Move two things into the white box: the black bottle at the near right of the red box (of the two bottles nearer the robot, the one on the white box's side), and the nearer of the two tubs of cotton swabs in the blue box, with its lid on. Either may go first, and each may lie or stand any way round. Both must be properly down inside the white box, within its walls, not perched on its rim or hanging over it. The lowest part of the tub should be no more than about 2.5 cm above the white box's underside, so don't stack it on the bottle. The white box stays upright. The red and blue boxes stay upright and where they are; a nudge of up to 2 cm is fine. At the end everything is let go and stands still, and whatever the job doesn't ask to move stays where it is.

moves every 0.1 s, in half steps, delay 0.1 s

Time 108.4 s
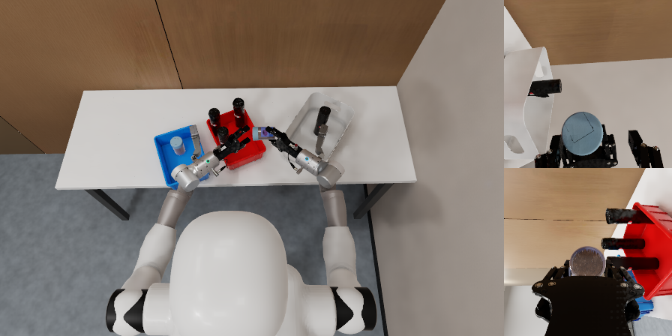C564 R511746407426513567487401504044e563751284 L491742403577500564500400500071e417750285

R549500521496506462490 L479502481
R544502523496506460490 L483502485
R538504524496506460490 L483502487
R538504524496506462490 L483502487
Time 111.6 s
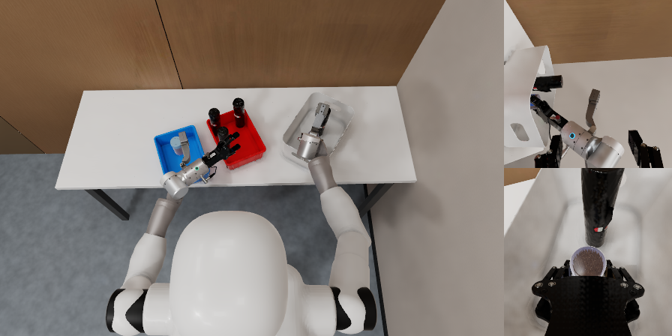C564 R557787426522577560407499536044e567734309 L484742398577500564500400500071e411750278

R496508500
R498508502
R496506500
hold
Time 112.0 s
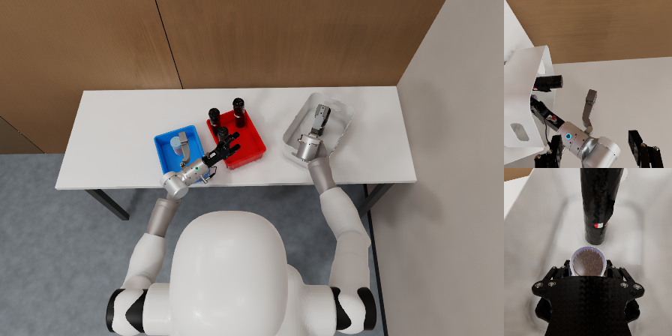C564 R557789425522577560407499535044e567734309 L484742398577500564500400500071e411750278

hold
hold
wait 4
R500500500500500498529
R500500500500500498529
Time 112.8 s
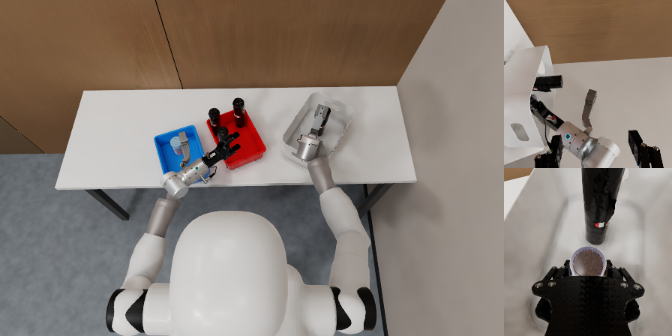C564 R556789425522577560406499535046e566734309 L484742398577500564500400500071e411750278

R500500500500500500524
R502500500500500500507
R500482492
R495464482
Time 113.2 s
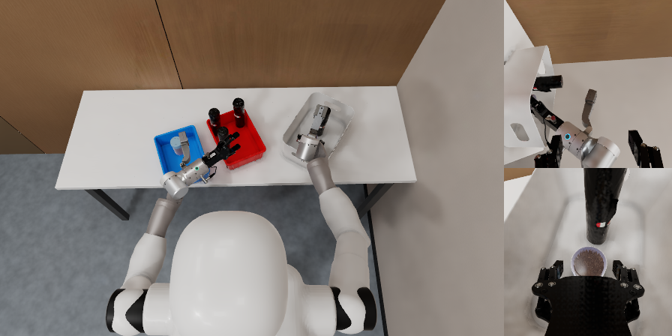C564 R556788425522577560406500535071e567734308 L484742398577500564500400500071e411750278

R492440474
R490428467
R490418471
R490418473
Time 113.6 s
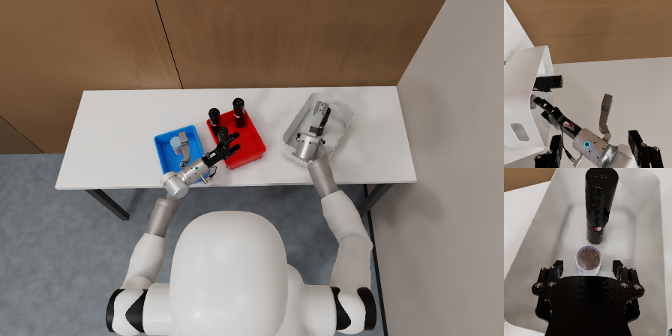C564 R553774419522577560406500535071e568736306 L484742398577500564500400500071e411750278

R493432478
R495446484e486508497
R497474490e486508499
R494494498
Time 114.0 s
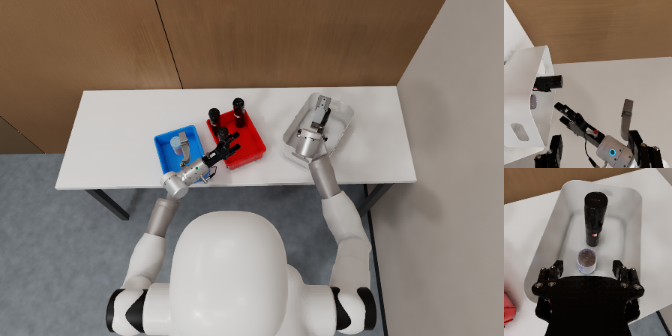C564 R552763415522576561406499535071e568737305 L484742398577500564500400500071e411750278

R500502498
hold
hold
hold
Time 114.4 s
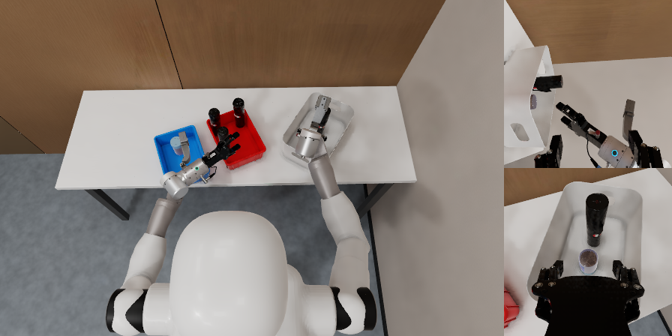C564 R552763415522576560406500535071e567737305 L484742398577500564500400500071e411750278

hold
hold
hold
hold
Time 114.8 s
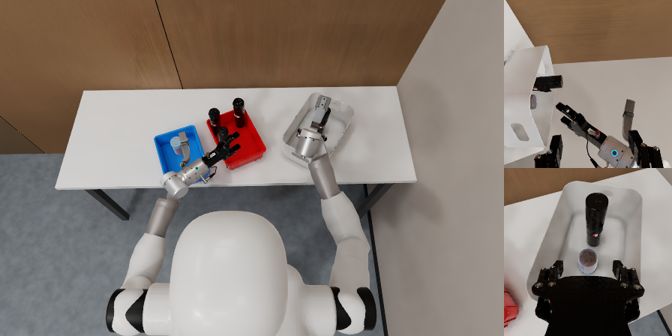C564 R552763415522577560406500535071e567737305 L484742398577500564500400500071e411750278

hold
hold
hold
hold
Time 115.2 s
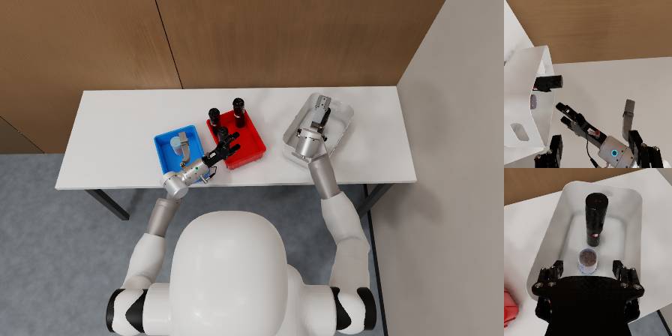C564 R553763415522577560406500535071e567737305 L484742398577500564500400500071e411750278

done
